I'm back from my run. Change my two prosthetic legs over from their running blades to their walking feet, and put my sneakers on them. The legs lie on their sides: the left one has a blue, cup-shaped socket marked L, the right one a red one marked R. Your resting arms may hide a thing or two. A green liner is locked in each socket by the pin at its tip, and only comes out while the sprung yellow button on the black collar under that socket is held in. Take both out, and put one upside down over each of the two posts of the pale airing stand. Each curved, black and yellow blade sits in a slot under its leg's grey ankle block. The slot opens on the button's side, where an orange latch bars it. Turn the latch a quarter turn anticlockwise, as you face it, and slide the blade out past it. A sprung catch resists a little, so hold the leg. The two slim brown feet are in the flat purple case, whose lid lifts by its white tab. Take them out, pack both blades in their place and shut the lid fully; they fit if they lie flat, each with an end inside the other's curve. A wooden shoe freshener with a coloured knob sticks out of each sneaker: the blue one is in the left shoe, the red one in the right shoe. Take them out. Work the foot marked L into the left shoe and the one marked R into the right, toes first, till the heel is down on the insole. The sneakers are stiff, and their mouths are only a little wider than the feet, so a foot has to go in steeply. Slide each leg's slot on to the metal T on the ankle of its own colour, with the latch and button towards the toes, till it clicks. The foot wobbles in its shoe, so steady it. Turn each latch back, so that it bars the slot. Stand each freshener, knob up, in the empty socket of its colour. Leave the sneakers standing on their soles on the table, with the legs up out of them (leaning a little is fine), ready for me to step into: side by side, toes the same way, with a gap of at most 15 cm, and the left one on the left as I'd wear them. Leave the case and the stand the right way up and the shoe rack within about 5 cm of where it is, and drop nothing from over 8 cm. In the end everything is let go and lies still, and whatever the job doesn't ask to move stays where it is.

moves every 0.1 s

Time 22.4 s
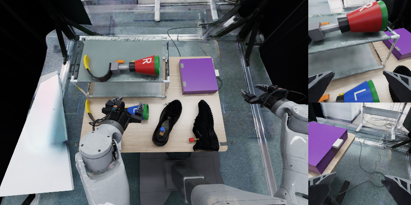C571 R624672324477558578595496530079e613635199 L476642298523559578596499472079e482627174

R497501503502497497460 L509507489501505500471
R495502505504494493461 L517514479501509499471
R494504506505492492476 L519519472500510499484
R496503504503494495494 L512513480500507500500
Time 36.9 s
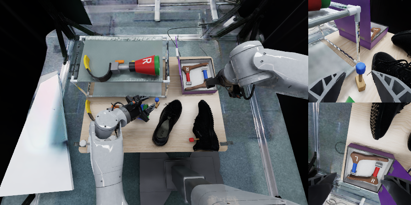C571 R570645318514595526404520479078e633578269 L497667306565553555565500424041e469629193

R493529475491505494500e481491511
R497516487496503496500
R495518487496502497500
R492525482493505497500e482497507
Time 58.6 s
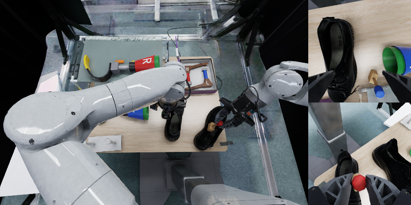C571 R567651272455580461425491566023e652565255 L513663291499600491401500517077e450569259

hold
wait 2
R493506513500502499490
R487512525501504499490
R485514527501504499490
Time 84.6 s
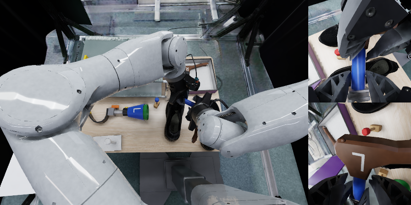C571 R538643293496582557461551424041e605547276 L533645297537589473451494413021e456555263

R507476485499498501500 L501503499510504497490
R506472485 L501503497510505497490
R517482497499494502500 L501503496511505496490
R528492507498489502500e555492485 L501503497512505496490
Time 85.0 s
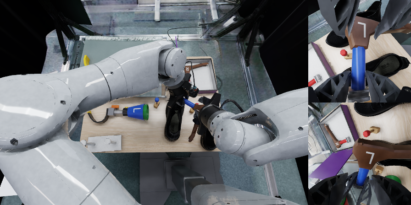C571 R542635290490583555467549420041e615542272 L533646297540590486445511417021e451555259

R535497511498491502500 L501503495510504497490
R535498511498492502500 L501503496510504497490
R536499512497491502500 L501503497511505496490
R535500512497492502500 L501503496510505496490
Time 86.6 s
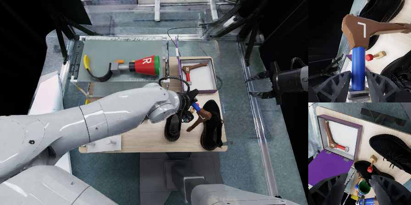C571 R595634308453585522518534408041e661540234 L542648296563573524436567462021e439563245

R520501508499496501500 L513498497510508494490
R507502503 L518493499513510492490
L515492499512511493490
L512492498511511494490
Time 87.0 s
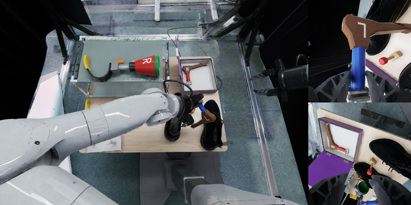C571 R598634310452585521519533408041e661541235 L549644296574562525440578485021e439566245

L510489498511513494490
L508487495511514494490
L501486496510514496490
L495485494509515497490
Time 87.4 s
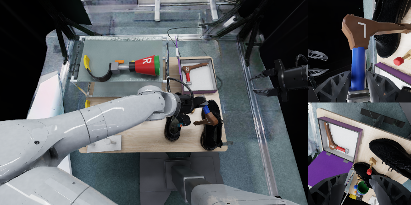C571 R598634309452585520520533408041e661541235 L551639293583553516446583510021e438566244

L490483496509515497490
L487482494508515497490
L483482493508516498490e493500488
L481482493508516499490e494501488
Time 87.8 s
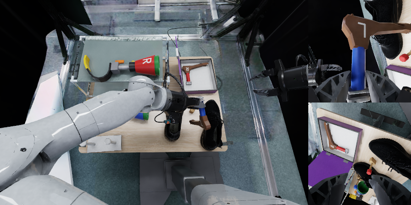C571 R598634309452585520520533408041e661541235 L546632288587549500454582533021e436565240

L478481493508516499490
L475482491507516499490
L476483493506514499490
L480486495505512500490
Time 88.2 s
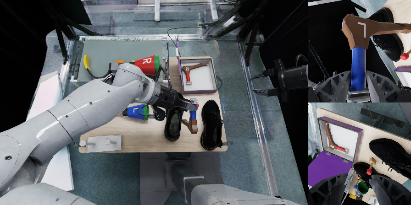C571 R598634309452585520520533408041e661541235 L536626284586549484464579550021e434564237

L483488496505510500490
L491492499503505499490
L493494499502504500490
L491494496502506500490
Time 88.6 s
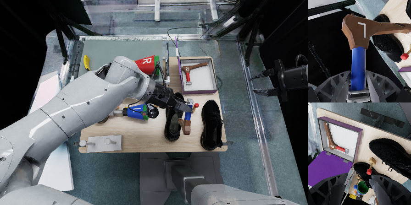C571 R598634309452585520520533408041e661541235 L532623282584550478470577557021e434563236

L492493497502505499490
L493495498502504500490
L494496499501503500490
L495496499501502500490e501492501
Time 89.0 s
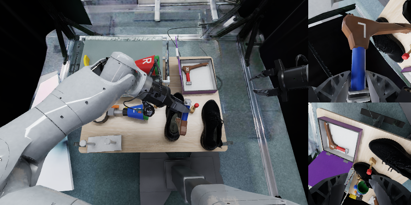C571 R598634309452585520520533408041e661541235 L529621281583550474473575560021e434562236

L496497498501503500490e501491502
L496497497501503500490
L496498498501503500490
L497498499
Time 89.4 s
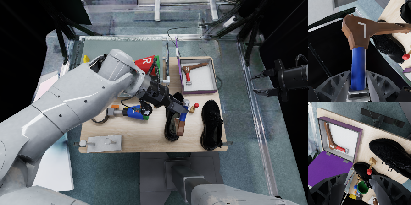C571 R598634309452585520520533408041e661541235 L527620281581551472475574562021e434560236

hold
hold
hold
hold
hold
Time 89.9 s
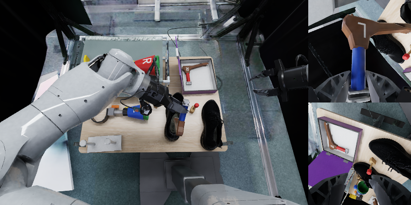C571 R598634309452585520520533408041e661541235 L527620281581551471476574562021e434560236

hold
L499515498500500499490
L499530497500500498490
L498527495
L499526499499500499490
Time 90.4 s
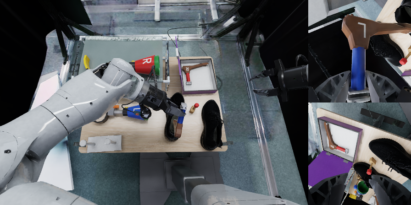C571 R598634309452585520520533408041e661541235 L527629280583549472477574563021e435562238

L501532503502500499490
L500527501
L501525506502500500490
L502529514505500499490
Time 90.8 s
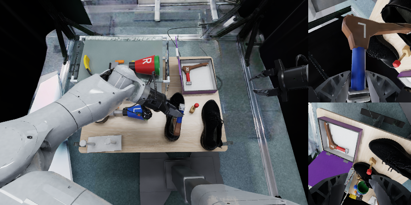C571 R598634309452585520520533408041e661541235 L527639283583549474479572566021e437565243

L501524511504500500490
L501524510507500499490
L502529512512500498490
L501527505515500498490e498515495
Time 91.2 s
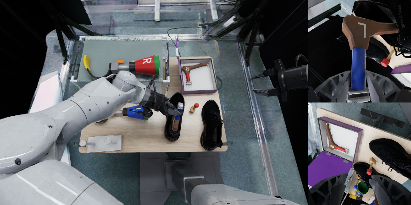C571 R598634309452585520520533408041e661541235 L528651287584551481480562576021e440569246

L500519499517500497490e492513486
L500513495518499496490
L500513492518499496490
L500514489517500496490
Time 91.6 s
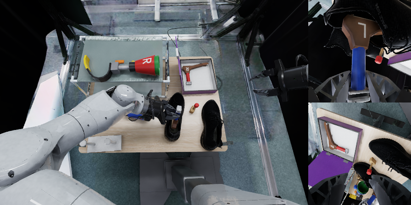C571 R598634309452585520520533408041e661541235 L528657287587550495483539591021e436573240

L500517487517500497490
L499519486516499497490
L499517486513499497490
L499514488509500498490
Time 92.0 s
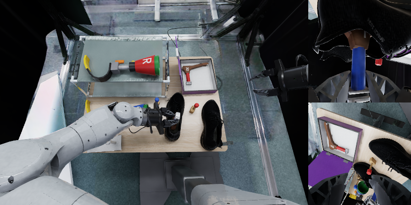C571 R598634309452585520520533408041e661541235 L527664282589546506484518597021e435576236

L499511491507500498490
L499510494507499499490
L498510495505499499490
L499507495504500499490
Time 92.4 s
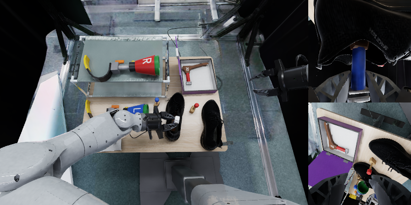C571 R598634309452585520520533408041e661541235 L527667280590543510484509598021e435578235

L499507496503500500490
L500505497503500499490
L500505497503499499490
L499506497503499500490
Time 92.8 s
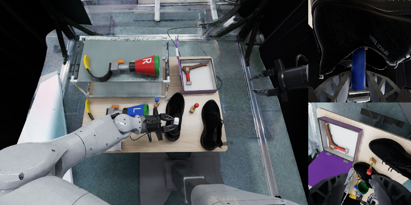C571 R598634309452585520520533408041e661541235 L527669279590542513484504599021e435579235

L500505497
L500502498501500499521
L500502499500500500521
L500502499500500500516
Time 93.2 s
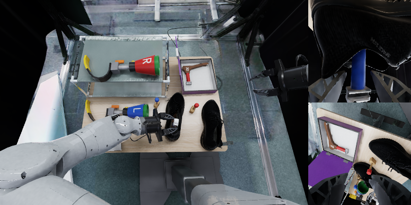C571 R598634309452585520520533408041e661541235 L527670278590541513485502599040e435580235

hold
hold
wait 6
L487493499
L473486499499499500500
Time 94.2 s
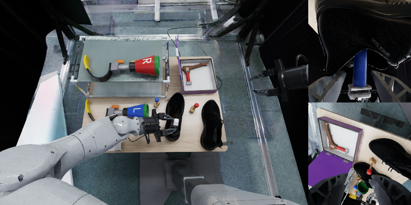C571 R598634309452585520520533408041e661541235 L523669278590541513485503599041e434579233

L467482500
L480487500
L492480518496494501500
L498469535492489501500
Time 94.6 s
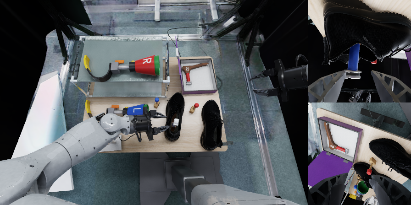C571 R598634309452585520520533408041e661541235 L515662282588544516478509597041e431574227

L511467535494488501500
L523475525495488502500
L524482515495491501500
L527485513495491502491
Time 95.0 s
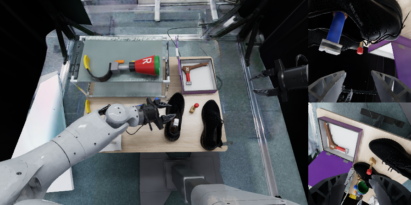C571 R598634309452585520520533408041e661541235 L522655292583549528460516590039e431572226

L531487514494488504491
L530486509496492502494e502504507
L529490509496492502500e504506511
L531494512495488504500
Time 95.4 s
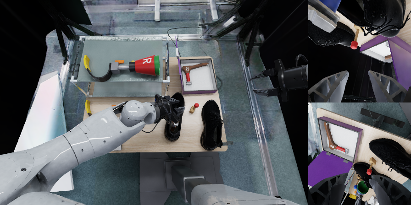C571 R598634309452585520520533408041e661541235 L533652298574557537444520580032e432573231

L528493506496492503500
L528495507496492504500
L530499513495487506500
L527495506498493503500
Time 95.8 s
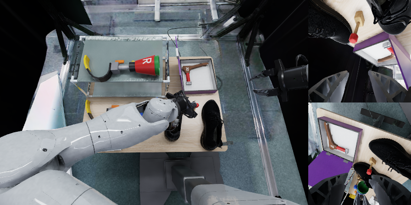C571 R598634309452585520520533408041e661541235 L544651302563564544431520569032e438576243

L524499508498492504500
L524506517496486507500
L530506519496486508500
L525509523497485509500
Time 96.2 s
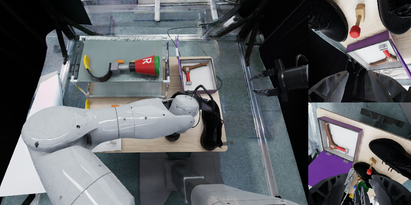C571 R598634309452585520520533408041e661541235 L553655309545573551416515552032e451581256

L522512525498486509500e544522532
L519515526499486510500e547523527
L513518528499485509500
L509519529500486509500
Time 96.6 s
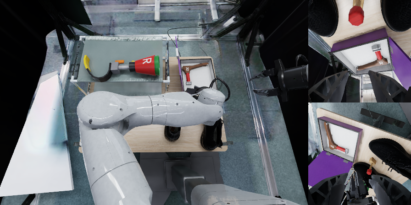C571 R598634309452585520520533408041e661541235 L559662320522579557406502533032e469588267

L503513521501490506500
L500513520501492506500
L495519525502490508500
L496518523502491507500
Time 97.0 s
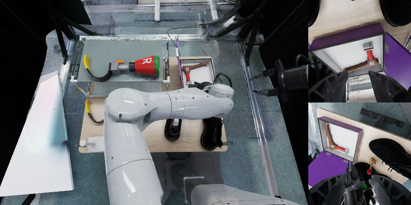C571 R598634309452585520520533408041e661541235 L559668329506579561402492520032e482592270

L494520522501491507500
L493520524502490508500
L493519522502491507500
L496512512501495504500
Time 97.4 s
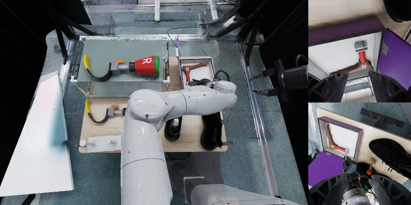C571 R598634309452585520520533408041e661541235 L557676337491577563402482507032e494596271

L496509511501496503500
L497510511501496504500
L497510511500496504500
L497508509500496503500
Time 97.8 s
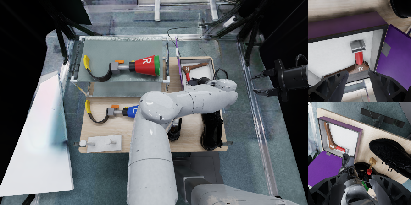C571 R598634309452585520520533408041e661541235 L556679342483576563403477502032e500598270

L497506507501497502500
L498505505500498501500
L499504504500498501500
L499504504
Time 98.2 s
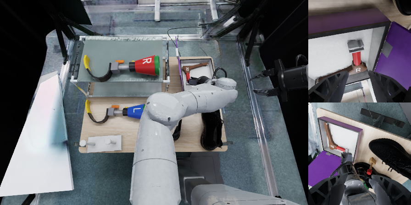C571 R598634309452585520520533408041e661541235 L555681344479575563403475498032e504598270

L500504504500499501500
L499504504500498502500
L500503503
L499502502
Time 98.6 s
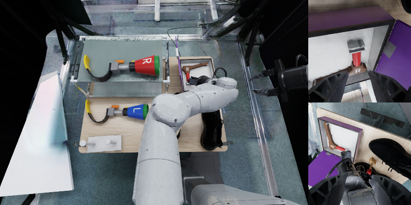C571 R598634309452585520520533408041e661541235 L555682345477574563404473496032e507599269

hold
hold
hold
L500512502
L498522505
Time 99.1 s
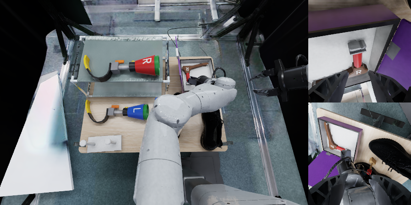C571 R598634309452585520520533408041e661541235 L555685347478574563404474497032e509600268

L496518502
L496514503501499500500
L498514505
L497514503
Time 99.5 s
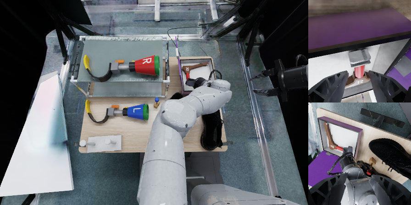C571 R598634309452585520520533408041e661541235 L554691348477574564404474496032e513603266

L497510503
L498508504
L498506504
L497505503
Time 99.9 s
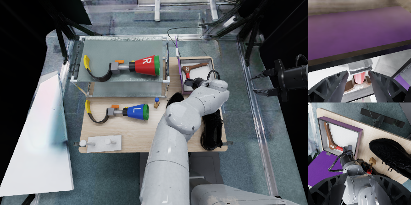C571 R598634309452585520520533408041e661541235 L553694350477574564404474496032e516604264

L498504503
L499504503
L499504503
L498504502
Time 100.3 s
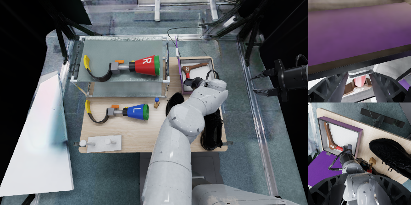C571 R598634309452585520520533408041e661541235 L553696351477574564404474496032e519605263

L499502501500500501468
L500501501500500501468
L501501500500500500477
L500501499500500499478
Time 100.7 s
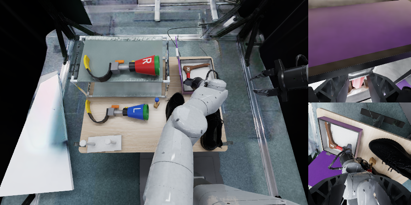C571 R598634309452585520520533408041e661541235 L552696351477573564404473496022e520605262

L500501499500500499479
L500501499500500500479
hold
hold
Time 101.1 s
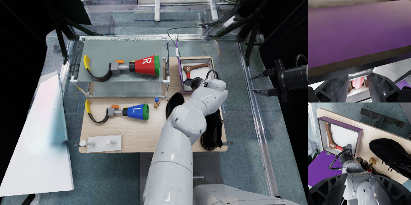C571 R598634309452585520520533408041e661541235 L552696351477573564404473496022e518604263

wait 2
L501477497
L502453496
L506439495498502495490
L508441487495503491490
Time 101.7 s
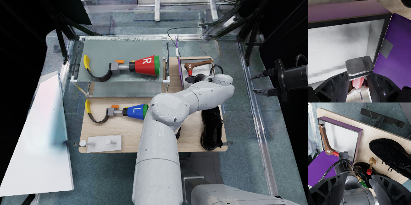C571 R598634309452585520520533408041e661541235 L552680347478577560403475497022e504598270

L504451480493503488490
L504460474491504485490
L502465471490504484490
L501464471490503484490
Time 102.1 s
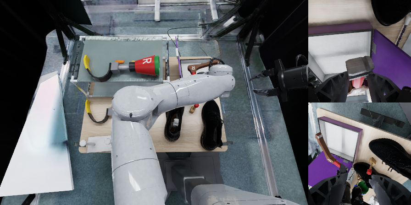C571 R598634309452585520520533408041e661541235 L552667335497588548400495503022e484591271

L502462469489502485490
L501460468488501486490
L501459467488500486490
L500459467489498486490
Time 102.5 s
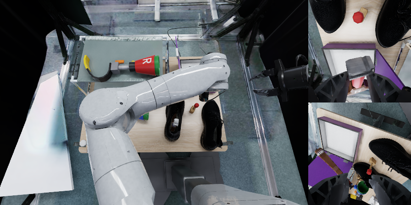C571 R598634309452585520520533408041e661541235 L552653319516594529401516502022e470587268

L502459465488496488490
L502459464487495489490
L503461467488493491490
L502464469488491492490e486479497
